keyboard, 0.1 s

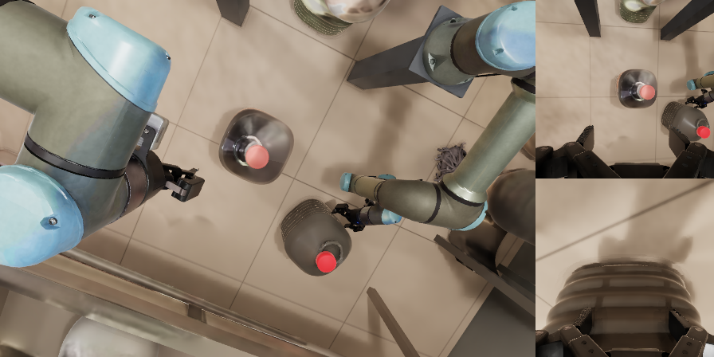R 390 1409 -518, -44 82 -36, 64 0 -77, 87. L -140 543 -96, 10 99 -5, 90 -12 -42, 87. Camera 1531, 4 97 -22, 100 -5 0

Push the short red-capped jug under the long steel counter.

R> d4 f2 w3
